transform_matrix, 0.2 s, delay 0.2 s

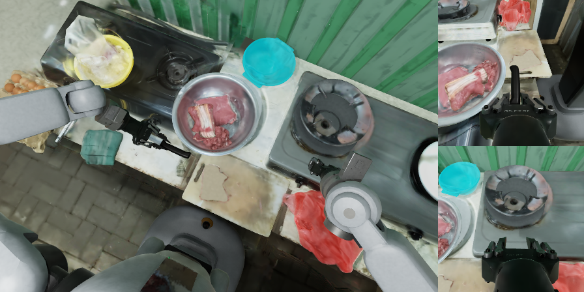R 478 -239 221, 47 1 -88, 0 -100 0, 46. L 345 233 100, 2 -69 -72, -100 0 -4, 25. Camera 237 -18 988, 20 10 -97, 42 -91 0
right matrix: 0.885 0.005 0.466 0.478 0.002 -1.000 0.005 -0.239 0.466 -0.004 -0.885 0.221; gripper: 0.046
left matrix: -0.029 -0.999 0.025 0.345 -0.720 0.004 -0.694 0.233 0.693 -0.038 -0.720 0.100; gripper: 0.025

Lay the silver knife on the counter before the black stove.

left matrix: -0.010 -0.999 0.042 0.354 -0.720 -0.021 -0.693 0.270 0.694 -0.037 -0.719 0.049; gripper: 0.000
